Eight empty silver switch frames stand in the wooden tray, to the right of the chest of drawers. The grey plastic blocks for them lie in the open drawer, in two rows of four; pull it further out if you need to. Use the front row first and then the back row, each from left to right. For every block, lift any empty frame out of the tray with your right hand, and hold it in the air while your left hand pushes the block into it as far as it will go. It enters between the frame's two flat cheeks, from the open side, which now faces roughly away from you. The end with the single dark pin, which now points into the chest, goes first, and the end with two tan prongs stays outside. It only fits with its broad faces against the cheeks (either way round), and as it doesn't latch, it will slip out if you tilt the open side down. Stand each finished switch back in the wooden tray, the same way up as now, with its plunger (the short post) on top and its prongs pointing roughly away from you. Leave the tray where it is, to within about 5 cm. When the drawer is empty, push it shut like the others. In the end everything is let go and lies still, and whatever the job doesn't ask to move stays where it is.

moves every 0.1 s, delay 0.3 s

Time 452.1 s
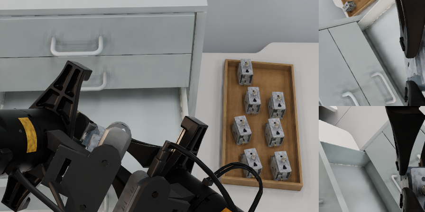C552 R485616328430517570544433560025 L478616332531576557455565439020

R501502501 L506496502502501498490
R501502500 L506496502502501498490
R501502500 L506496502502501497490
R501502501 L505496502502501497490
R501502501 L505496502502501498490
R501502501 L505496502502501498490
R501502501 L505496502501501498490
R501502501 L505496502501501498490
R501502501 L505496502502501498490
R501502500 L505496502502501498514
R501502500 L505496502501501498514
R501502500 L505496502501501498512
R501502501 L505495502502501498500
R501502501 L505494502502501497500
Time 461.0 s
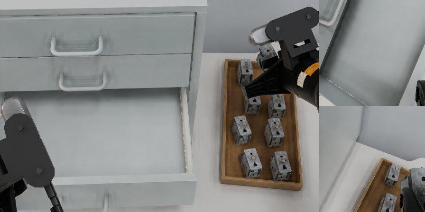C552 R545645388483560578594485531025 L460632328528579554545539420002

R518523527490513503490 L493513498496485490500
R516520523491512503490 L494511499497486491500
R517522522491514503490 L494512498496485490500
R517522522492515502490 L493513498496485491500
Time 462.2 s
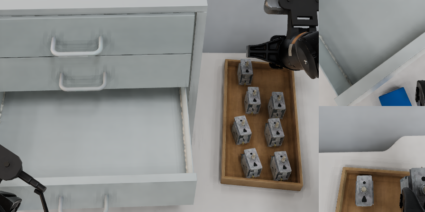C552 R556663408501575566600501498025 L453643325525582552583510446002

R503497499 L497512499497494497500
R503497499 L497512499497494497500
R503498499 L497512499498495497500
R503497499 L498509500499496498500
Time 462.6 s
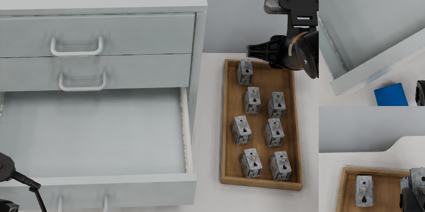C552 R556663408501575566600501498025 L452647324524583551589502455002

R502497500 L499506500
R502497500 L500504501
R502497500 L500504501
R502497500 L500504501
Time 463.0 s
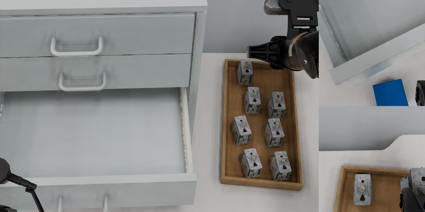C552 R556663408501575566600500498025 L451649323523583551591499459002

R502497500 L501504501
R502497500 L501504501
R501497500 L500504501
R501497500 L500504501
R500497501 L500504501
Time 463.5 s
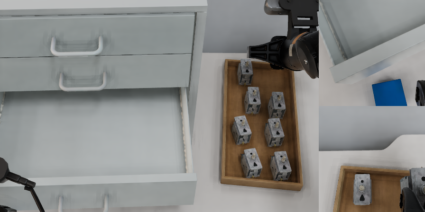C552 R557663408502575566600500498025 L451649323523583551592498461002

R500497501 L501504501
R500497501 L501504501
R500497500 L501504501
R500498500 L500504501
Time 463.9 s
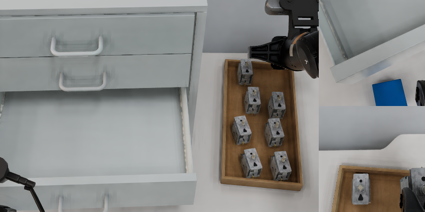C552 R557663408502575566600500498025 L451649323523583551592498461002

R500498500 L500504501
R500498500 L500504501
R500498500 L501504501
R500498500 L501504501
R500511502496500500490 L501506510
R500524504492500500490 L500508520502499500500
R499533503490500500490 L501506519
R498540499489500500490 L502501514
R498535497492500500490 L502499508
R498527498495500501490 L502499506
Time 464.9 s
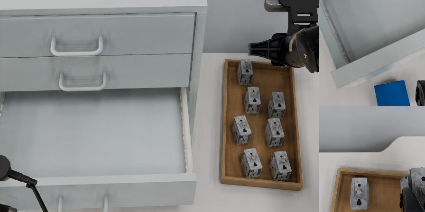C552 R557665409502577564600499498025 L450651325522584550592499462002

R498520500497500501490 L502499506
R498517501 L502499506
R498513500 L502500505
R499510499 L502500505
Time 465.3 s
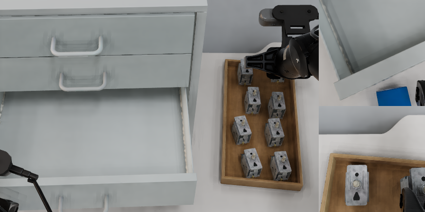C552 R557674409503582557600499498025 L451651326522583551593499462002

R499507499 L502500505
R499506499 L502500505
R499506499499500501517 L502500505
R498506499499500501517 L502500505
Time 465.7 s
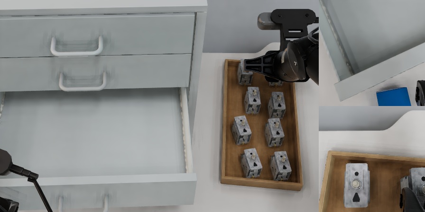C552 R557676409502582557600499498025 L451651327522583551593499462002

R498506499499500501514 L502500505
R498506499 L502500505
R498506499 L502500505
R499507499 L501500504
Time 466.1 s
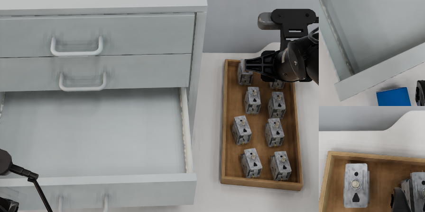C552 R557676409502582557600499498040 L451651327522583551593499462002

R499507498 L501499503
R499507498 L501499502
R499508498
R499495491
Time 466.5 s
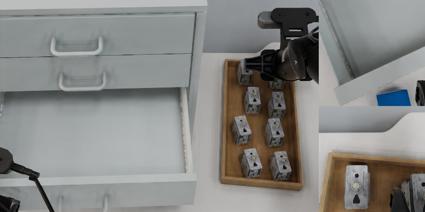C552 R557676409502582557600499498042 L451651327522583552593499462002

R500481484
R500481485
R504475486501501501500
R509474484
R510480485
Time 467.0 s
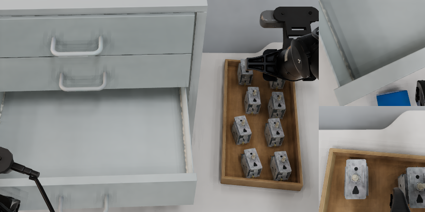C552 R557674407502583556600499498042 L451651327523582552593499462002

R515478486501503501500
R519477485501503501500
R519479486500503501500
R521477486501503501500
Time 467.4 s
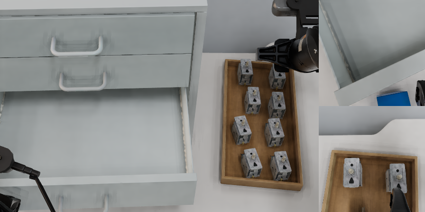C552 R560662403503581558600499497042 L451651328523582552592499462002

R520477484501503501500
R518481483500503501500
R512489488
R509493489500502501500
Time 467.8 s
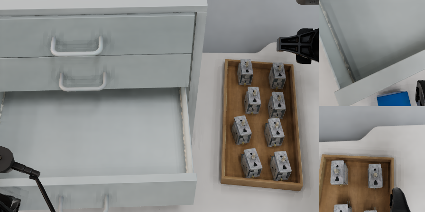C552 R567652399505580560600499493042 L451651328523582552592499462002

R508496488
R507496488
R506495490
R505497492500501501500
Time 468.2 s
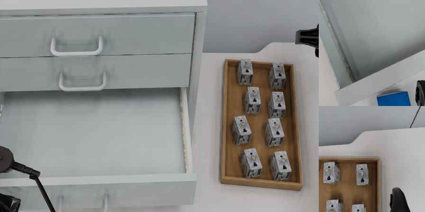C552 R572645396506579562600499491042 L451651328523582552592499462002

R504499492
R503501493
R503500494
R503500494499501501500
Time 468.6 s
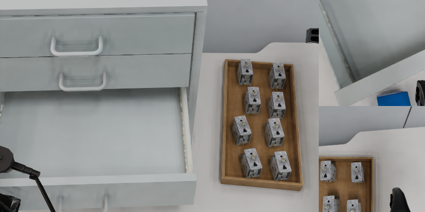C552 R575642393507578562599500490042 L451651328523582552592499462002

R502501495
R501503496
R499506497
R499507497
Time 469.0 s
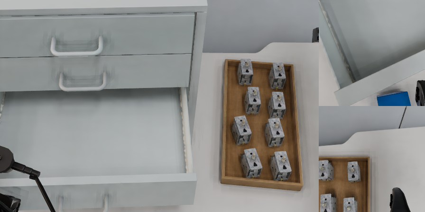C552 R576640392507578563599499489042 L451651328523582552592499462002

R498507497
R499507497
R499507497
R498507497
R498507497
R498507497
R498507497
R498507497
R499506497
R499505498
R499504499
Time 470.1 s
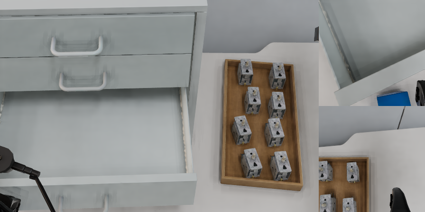C552 R577640391507578563599499489042 L451651328523582552592499462002

R500503499
R500503500
R500502500
hold
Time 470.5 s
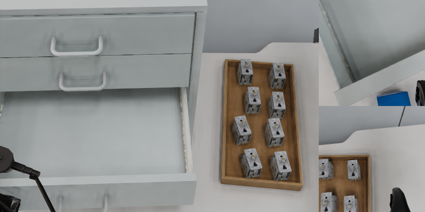C552 R576640391507578562599500489042 L451651328523582552592499462002

R500502500
R500502500
R500502500
R500502500
R500502500
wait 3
L500501510502498499500
L500501521505497498500
L500500534509496497500
L499498542512495496500
L499496535510496496500
L499495537511496496500
L499495541512496496500
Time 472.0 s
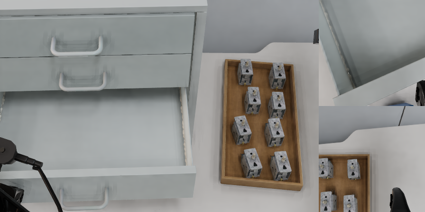C552 R576640391507578562599500489042 L451653334522580556593499465002

L499495537511497497500
L499495540512497497500
L499495542512496497500
L499495537511497497500
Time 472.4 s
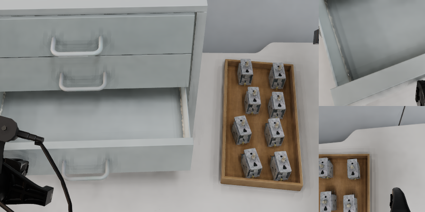C552 R576641391507578562599500489042 L451653345522573565595499469002

L498494534511497497500
L498494530510497498500
L498494528509498498500
L498495521507498499500
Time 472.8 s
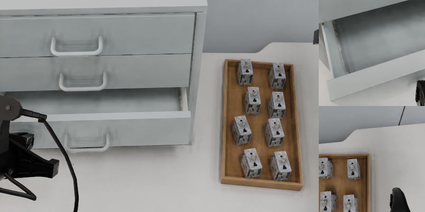C552 R577641391507578562599500489042 L451654356522566572596499471002

L498495518506499499500
L498495516505499499500
L498495515504499499500
L498495512504499499500
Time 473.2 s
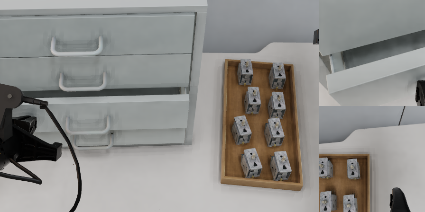C552 R577641391507578562599500489042 L451654364522560577596498474002

L498495511504499499500
L498495512504499499500
L498495512503499499500
L498495512503498499500
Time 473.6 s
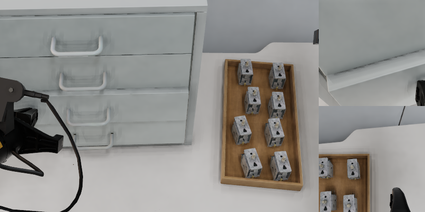C552 R577641391507578562599500489042 L451654368522557579597499474002

L498496508
L498495507
L498495507
L498494507
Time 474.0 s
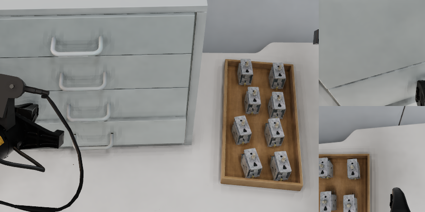C552 R577641391507578562599500489042 L451654370522556580597499474002

L498494507
L498494507
L498494507
L498494507
L498494507
L498494507
L498494507
L498494507
L498494507
L499493495500500500500
L499492484498501501500
L501486475496501501540
L502481468495502502540
L504471467495503502540
L506463468495504502525
L505457467496504501512
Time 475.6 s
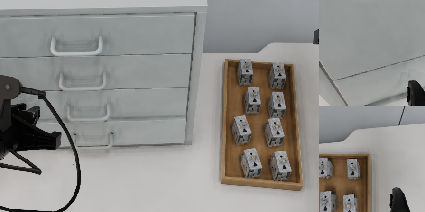C552 R577641391507578562599500489042 L451651366522557579597499474025

L505456464496504501500
L503471474497503501500
L502487484497502501500
L501497492
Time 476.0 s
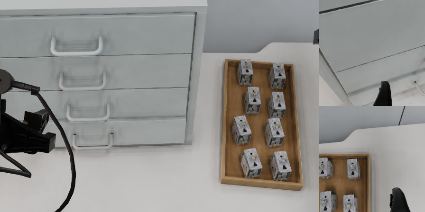C552 R577641391507578562599500489042 L452638358524559577596499471059

L501498495
L501497496
L501496497
L501496496
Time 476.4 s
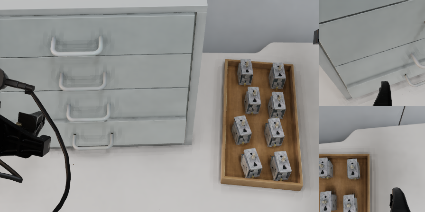C552 R577641391507578562599500489042 L453633353525562575595499469059

L501496496
L501496496
L501497497
L501497497
L501497496
L501497496
L501497497
L501497497
L501497496
L501497497
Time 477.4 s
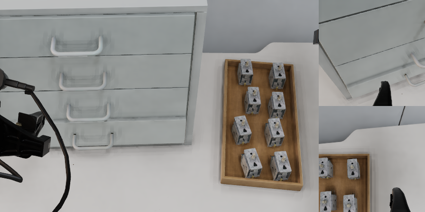C552 R577641391507578562599500489042 L453633353525562575595499469059

L501497496
L501497497
L501497497
L501497496
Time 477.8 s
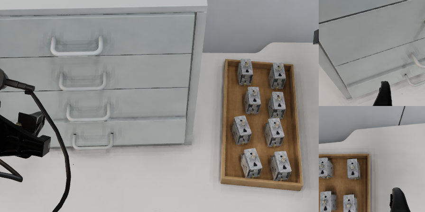C552 R577641391507578562599500489042 L453633353525562575595499469059

L501497496
L501497497
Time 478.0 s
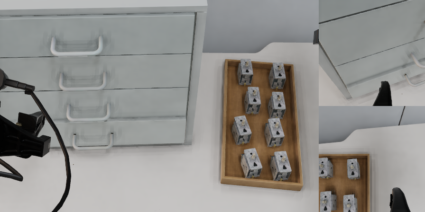C552 R576641391507578562599500489042 L453633353525562575595499469059

done
